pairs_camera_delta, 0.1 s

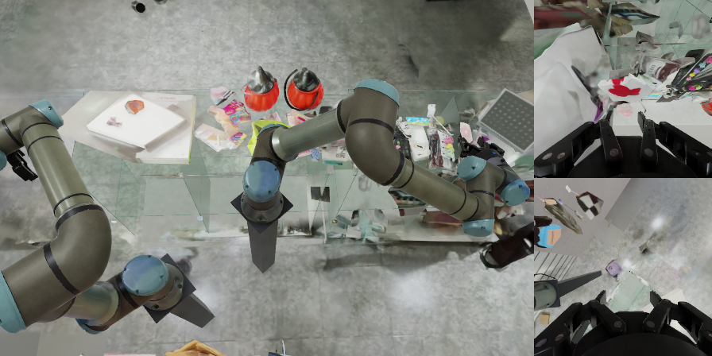R -715 -32 1225, 0 41 91, -61 -73 32, 88. L 705 -127 1409, 1 -55 83, -100 -2 0, 53. Camera 1390, 0 -41 -91

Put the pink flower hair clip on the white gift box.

R: position x=+0 y=+0 z=+0 | L: position x=-1 y=-11 z=+9 rotation rx=+0.1 ry=+1.8 rz=+4.5 grip=+1
